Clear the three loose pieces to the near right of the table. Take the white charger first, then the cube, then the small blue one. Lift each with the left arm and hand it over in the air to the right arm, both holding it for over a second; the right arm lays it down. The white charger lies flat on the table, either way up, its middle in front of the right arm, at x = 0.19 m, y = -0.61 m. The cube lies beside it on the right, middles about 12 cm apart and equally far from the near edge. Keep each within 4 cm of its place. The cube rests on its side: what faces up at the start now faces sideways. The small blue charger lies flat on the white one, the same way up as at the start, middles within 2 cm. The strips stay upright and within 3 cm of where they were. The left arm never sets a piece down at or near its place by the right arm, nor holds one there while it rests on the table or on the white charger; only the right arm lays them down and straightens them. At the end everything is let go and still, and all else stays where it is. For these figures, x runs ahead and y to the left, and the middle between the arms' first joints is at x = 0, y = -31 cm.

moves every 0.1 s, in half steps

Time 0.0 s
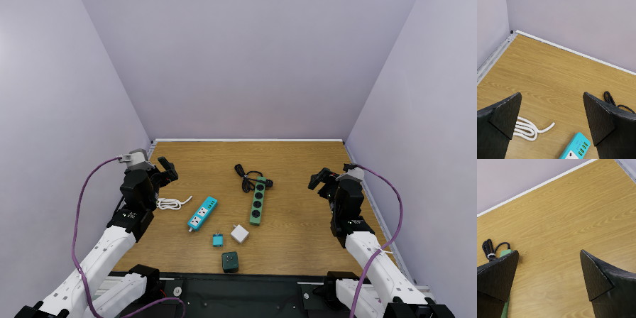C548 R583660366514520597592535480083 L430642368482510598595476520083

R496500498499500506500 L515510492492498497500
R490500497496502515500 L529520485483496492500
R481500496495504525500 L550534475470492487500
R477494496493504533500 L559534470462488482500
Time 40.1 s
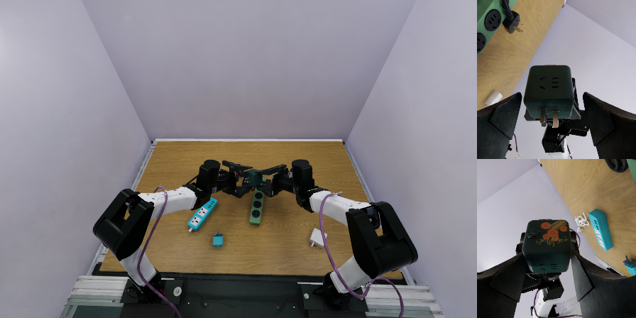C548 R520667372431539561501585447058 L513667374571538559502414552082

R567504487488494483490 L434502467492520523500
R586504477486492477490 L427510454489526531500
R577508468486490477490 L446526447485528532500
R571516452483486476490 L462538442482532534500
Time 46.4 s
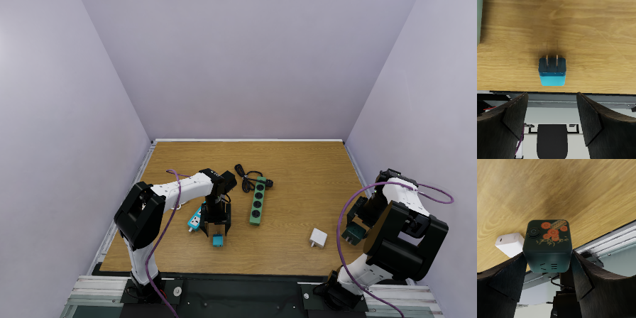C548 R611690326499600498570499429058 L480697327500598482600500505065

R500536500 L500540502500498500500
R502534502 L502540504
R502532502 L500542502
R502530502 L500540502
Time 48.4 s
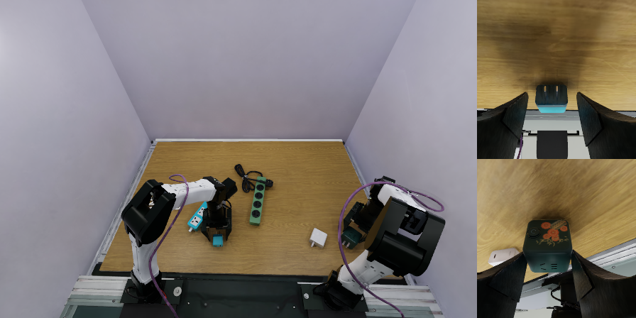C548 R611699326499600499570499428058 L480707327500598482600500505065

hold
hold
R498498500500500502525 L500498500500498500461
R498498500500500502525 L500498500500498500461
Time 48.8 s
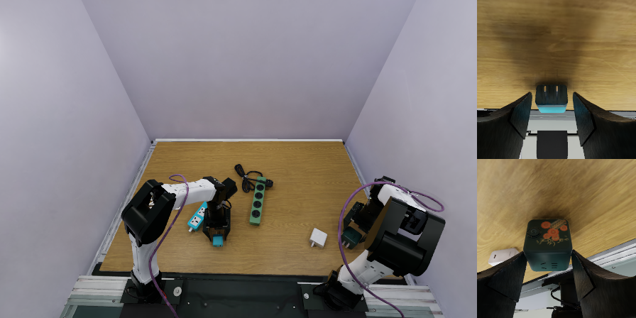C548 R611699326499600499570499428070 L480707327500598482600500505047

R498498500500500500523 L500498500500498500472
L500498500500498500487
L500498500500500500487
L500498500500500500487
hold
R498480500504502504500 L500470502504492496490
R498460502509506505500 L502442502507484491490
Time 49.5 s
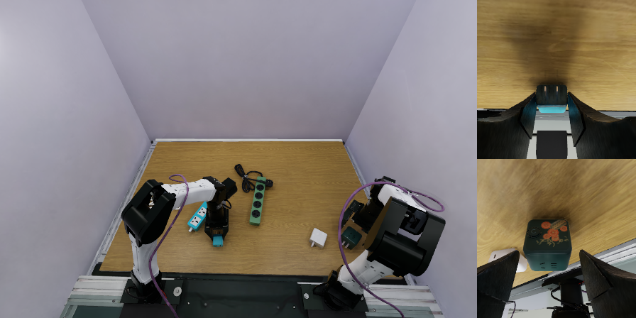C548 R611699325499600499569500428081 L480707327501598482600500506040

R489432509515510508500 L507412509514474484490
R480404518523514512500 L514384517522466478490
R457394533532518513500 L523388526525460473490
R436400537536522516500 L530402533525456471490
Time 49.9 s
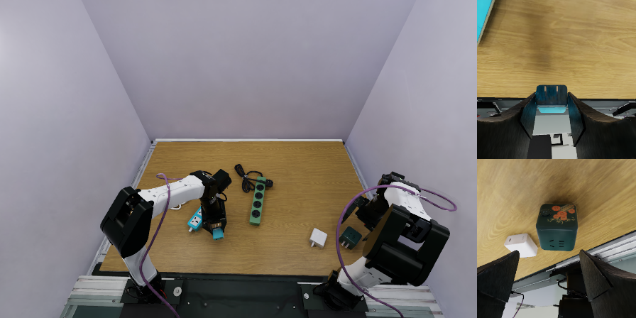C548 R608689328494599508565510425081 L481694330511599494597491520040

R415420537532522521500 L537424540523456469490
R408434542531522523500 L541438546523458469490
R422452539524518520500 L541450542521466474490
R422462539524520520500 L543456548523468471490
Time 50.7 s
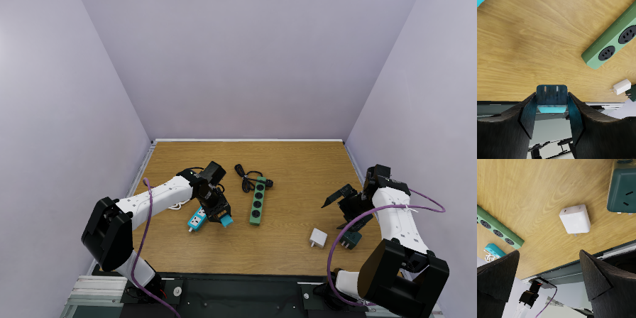C548 R585677335482594530550535421081 L488685339527595514582470548040

R431476552528520515500 L542460554527470473490
R427470554530520517500 L542458556529470473490
R428468558532522517500 L545454560531468473490
R433472553530520515500 L540454558531470475490
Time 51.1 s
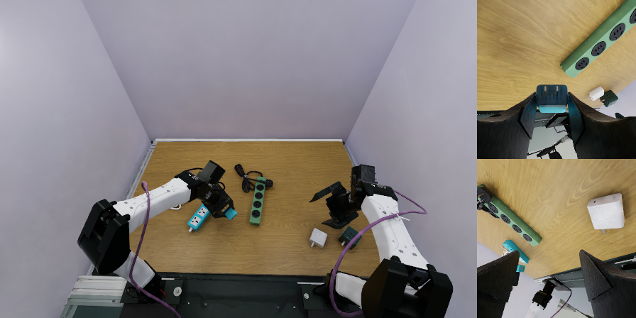C548 R574675340478589540543546422081 L492684345531591526571459558040

R430468558530522517500 L545450560533468472490
R430466564532524517500 L547448559535468472490
R438468559530522515500 L544448554533472472490
R436466561532524515500 L544444558533470472490
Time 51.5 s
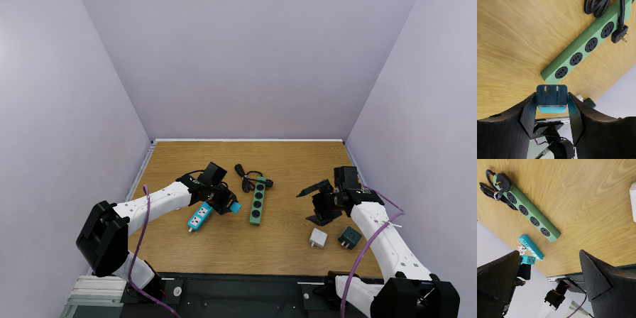C548 R562673344474583549535555424081 L495682351533586538559450563040

R437460565534526514500 L547440561535466470490
R444462562534526512500 L544440558533470472490
R439458565536526516500 L545440560535468470490
R439456569536528516500 L545440562535466470490
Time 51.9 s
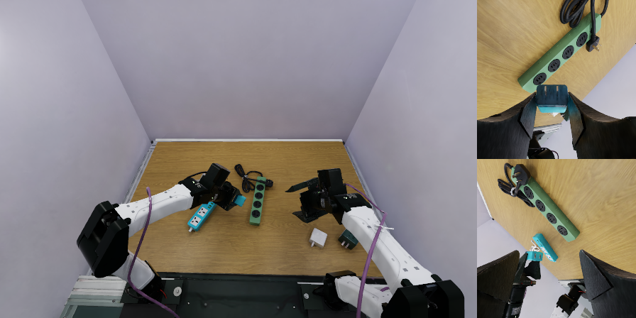C548 R551672349473577557527563427081 L500679357533579551545439565040

R445456564536526516500 L540444558533468472490
R437452567536526518500 L543444560533468472490
R437454569536528518500 L543448562533466472490
R443458564534526516500 L538456556531468475490
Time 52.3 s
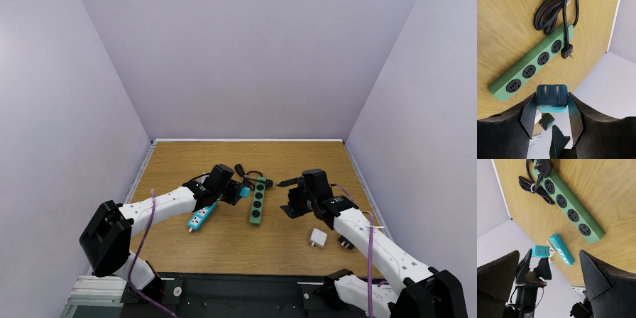C548 R540669354473569567518572433081 L504675363532570564530429563040

R444460560532524517500 L538458552529470475490
R458460559530526517500 L534454551530472477490
R464460554530524515500 L531454549528474477490
R467462548528520513500 L529454543526476479490
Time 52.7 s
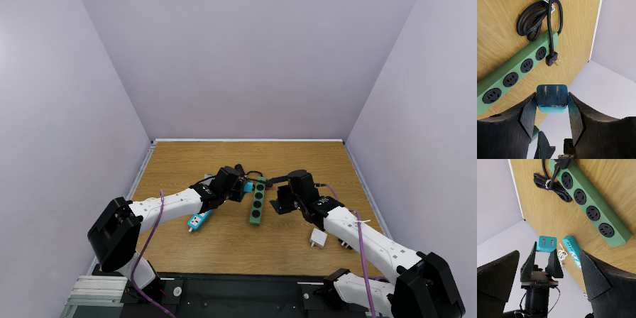C548 R533668358475562574511578438081 L507675368527564572518423561040

R480466538523516512500 L526454533522482482490
R484466536521514510500 L525450529522486484490
R485468532519512510500 L525450527520488484490
R481472528517512508500 L525450527520488484490
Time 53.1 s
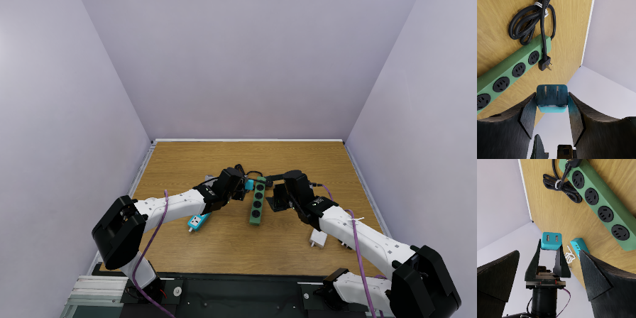C548 R530667361477558578507581441081 L508675371524560576512421559040

R479472526517510508500 L527450525520490484490
R479468528517510510500 L529446527520490484490
R481466528519510510500 L529444527522490484490
R485464528519510510500 L529444525520492484490
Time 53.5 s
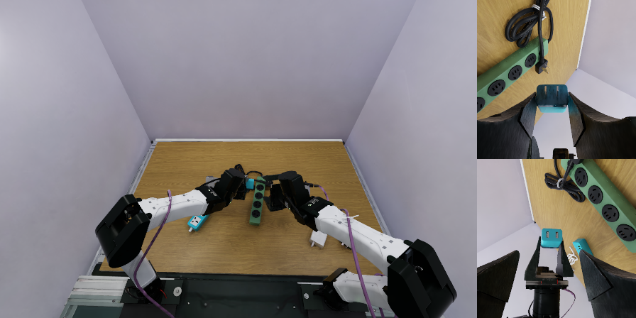C548 R528667362478557579505582443081 L508675372522559578509419558040

R489464525517508508500 L526442521520494484490
R492466523515508508500 L524442520519496486490
R494468521515506506500 L524442518519496486490
R494468519515506506500 L524446516517498488490
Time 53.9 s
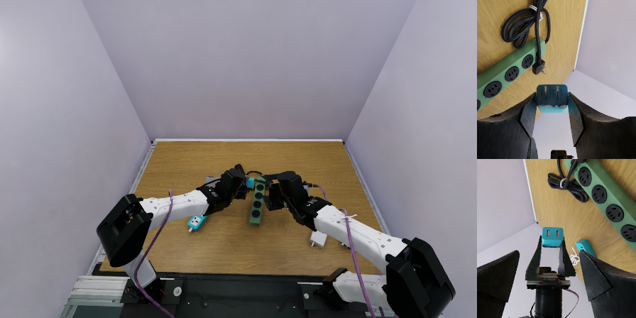C548 R527666363478555580504583444081 L509675373521557579507418557040

R494468519513506507500 L524446516517498488490
R494472515513504507500 L522450514515498488490
R495478513509504505500 L515464510511498491490
R497484508506502503500 L507482505506498495490
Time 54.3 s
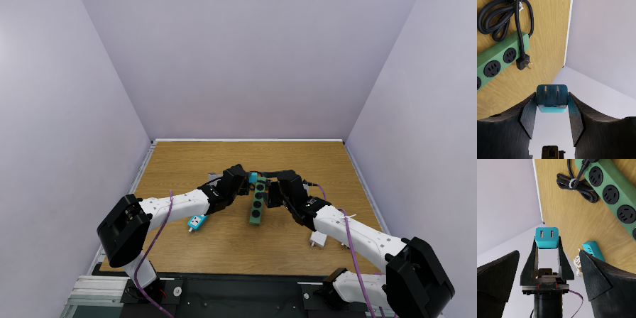C548 R527664365479551583500585448081 L512668375523551583502414552040

R498490504 L500496502
R498494502
hold
hold
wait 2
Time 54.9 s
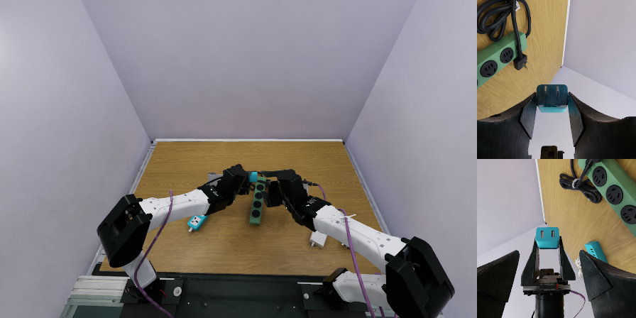C548 R527663365479550584500586449081 L512668375523550584501414551040

hold
hold
hold
R489510513
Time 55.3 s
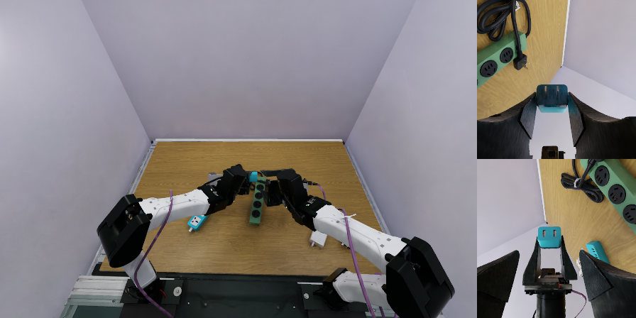C548 R526662365479550584500586449081 L512668375523550584501414551040

R483514526500498498500 L500504498
R481514526 L500504498
R481510526
R484500524506496503500
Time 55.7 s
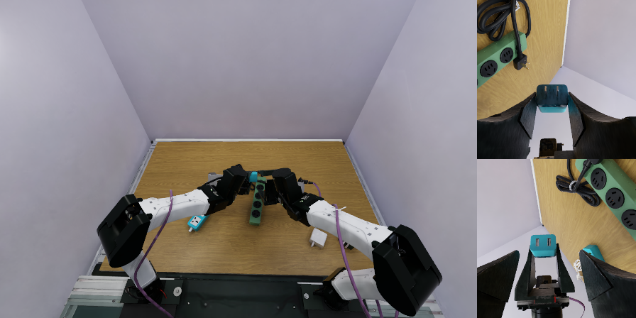C548 R524666369480552583501585447081 L512668375523550584501414551040

R485494526506496503500
R486496524506496503500
R488496517504496502500
R488496515506496501500
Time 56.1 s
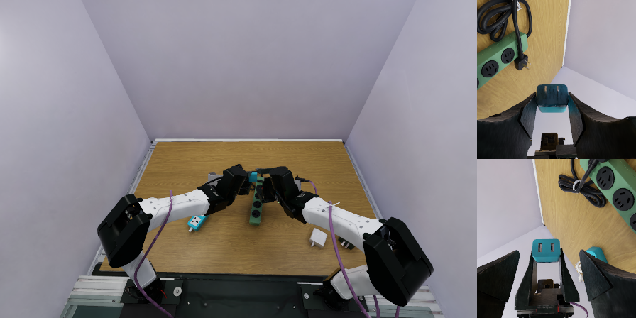C548 R522667372479551583500585448081 L512668375523550583502414551040

R490498515504496502500
R490500517
R492498515
R493496511
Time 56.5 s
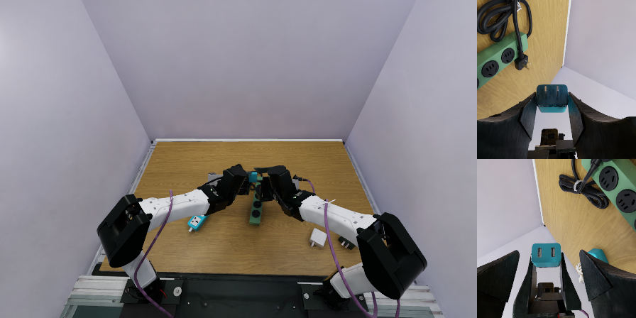C548 R521668374479551583500585448081 L512668375523550583502414551040

R497494506
R498492504
R498494504
R498494504
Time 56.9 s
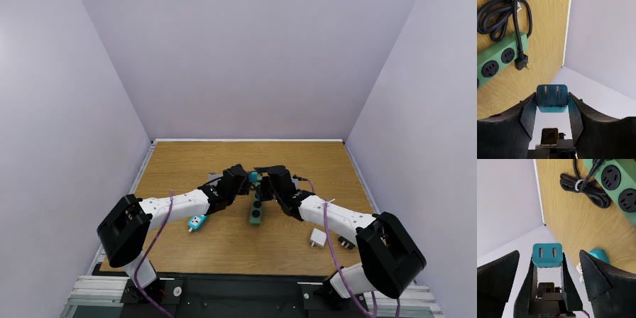C548 R520668374478550584500586448081 L512668375523550583502414551040

R500496504
R502496504
hold
hold
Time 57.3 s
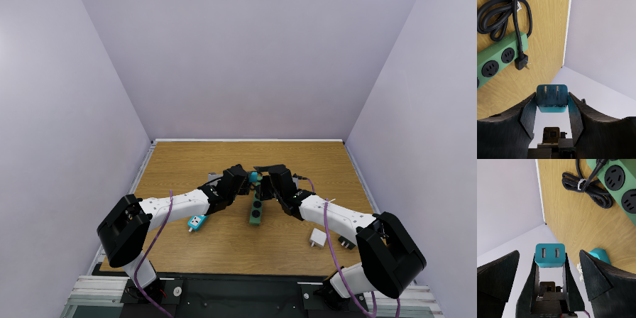C548 R521667374477550584501586449081 L512668375523550583502414551040

hold
hold
R500500500500500500460
R500500500500500500460
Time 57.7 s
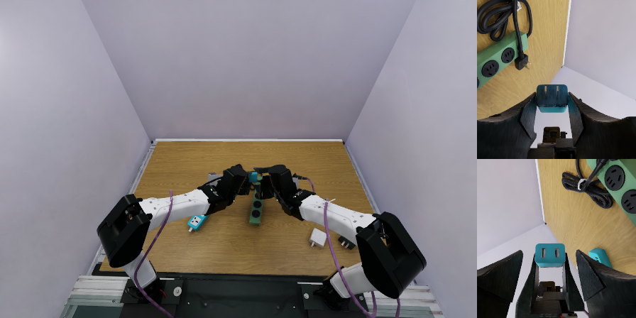C548 R521667374477550584501586449058 L512668375523550583502414551040

R500500500500500500460
R500500500500500500482
R500498500500502500486
R500498500500502500486
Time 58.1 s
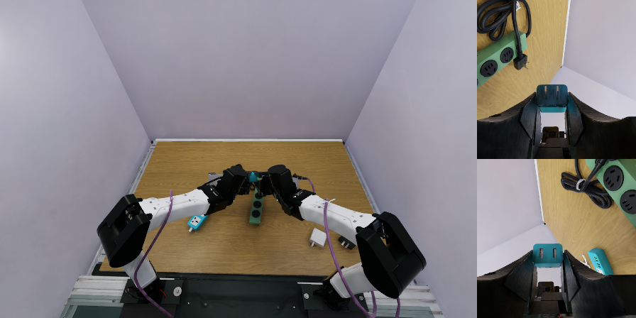C548 R521668374477550583502586449040 L512668375523550583501414551040

R500498500500502500486
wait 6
R502498502
R504498502
R504498502
R504498502
R502498502
hold
hold
hold
hold
L500502500500502502525
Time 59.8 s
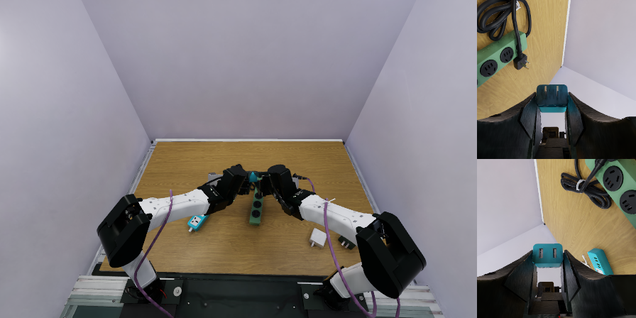C548 R521668374477550583502586449040 L512668375523550583501414551041

L500502500500502502525
L500502500500502500522
R496506496
R495508494
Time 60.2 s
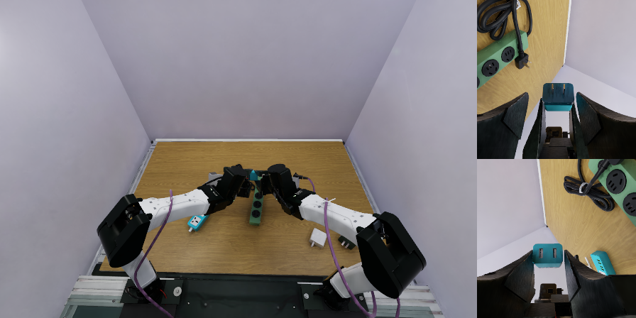C548 R521667375479549585500586450040 L512668374524550583503414551064

R495508494
R495508494 L496500502
R514504484494488499490 L491496495
R535500474487482495490 L487494489500498500500
R562502459479474488490 L480488480500500502500
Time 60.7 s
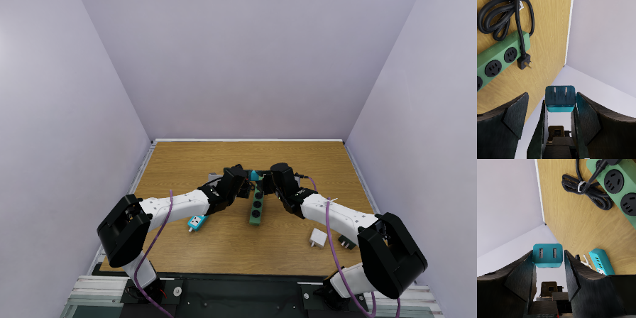C548 R524667375476552582502585447040 L512669374524551583504415552064

R578502443472466483490 L471476475
R575506432466458480490 L458468468505502506500
R566516424461452478490 L452462463507504507500
R556524420459448478490 L448462465509508513500
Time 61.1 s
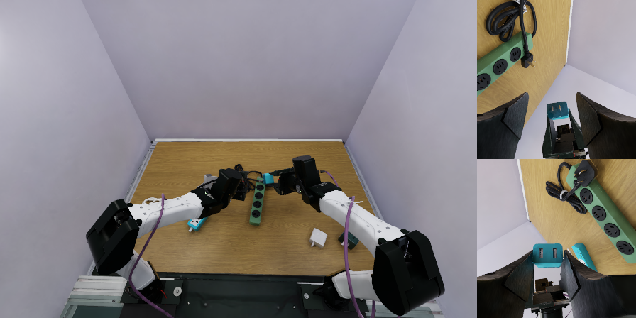C548 R537666370472564572514577438040 L507667370524551583506414551064

R553530414457446478490 L444468468510510517500
R555530410455446479490 L445476472508512521500
R554526408455446479490 L445482474508512521500
R553532410454446481490 L446484480509512523500
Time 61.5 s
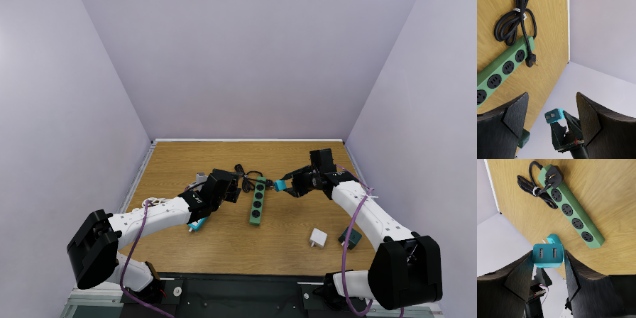C548 R548667363467577555534564431040 L501663366525549584515413546064

R554542406452446481490 L448488479509514523500
R556542401450446481490 L450488483509514523500
R558536401450446481490 L450490483509514523500
R558532401452448483490 L454490483509514523500
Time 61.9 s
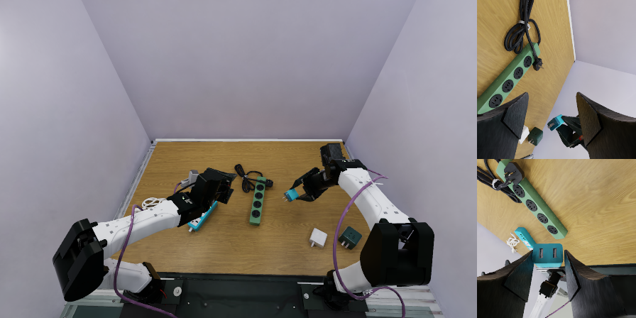C548 R558671355467589533553546429040 L494662364526548584526413541064

R558532401452448485490 L454492483509514523500
R560538399450450485490 L456492485508514521500
R564538401450450485490 L456494487506514521500
R566544402450452483490 L460494486506514519500
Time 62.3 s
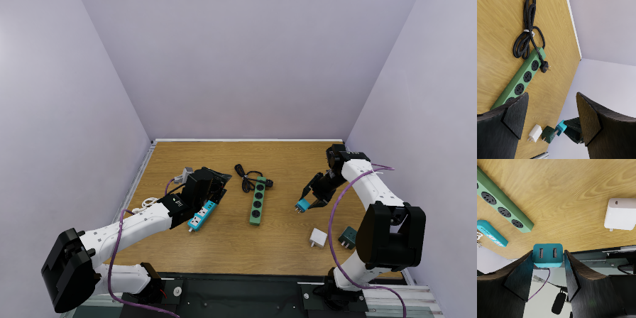C548 R567677347471595510570528435040 L489661363526547584536414536064

R566542404452454483490 L464496488506512519500
R550530418461464488490 L474498487506510515500
R542526427465468490490 L479498488503508512500
R537522434467472491490 L481498490503506510500
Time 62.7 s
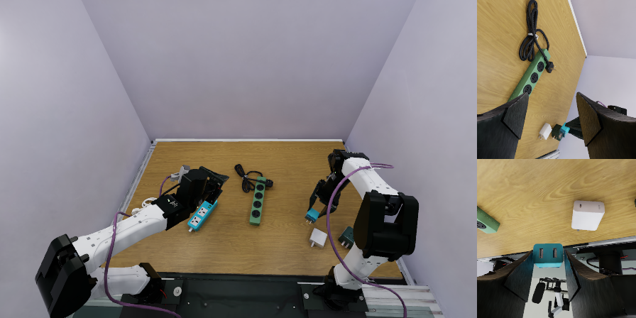C548 R575683341478597494582515444040 L486660362527547584543416533064

R536522438467476493490 L479496492503506508500
R532522438467480493490 L479496492503504508500
R522514443472484497490 L483496494503504506500
R516510444474486499490 L485496494
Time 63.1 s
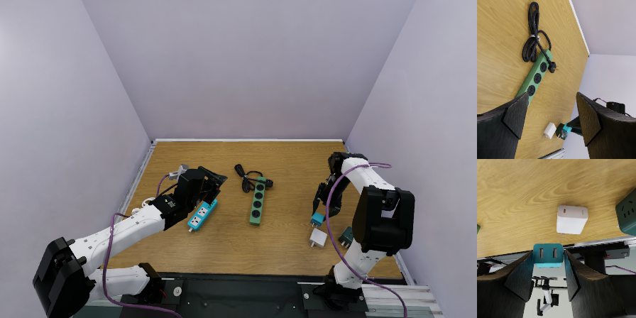C548 R579686339483598488586509450040 L484660362528547584547417531064

R512510444472488501490 L485496494
R512512442470490501490 L483496494502502504500
R512514440470490499490 L483494494
R512512438470490499490 L485494494
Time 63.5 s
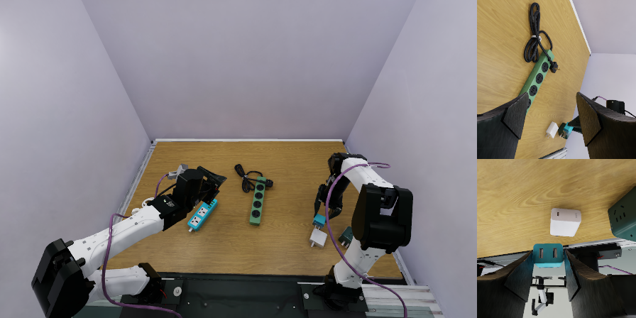C548 R581688338485598485588506454040 L483660362528547584548417530064

R512512438470490499490 L485494494502502504500
R508510441472492501490 L487496493
R504508443472494503490 L487496493
R500502446474496503490 L487496495
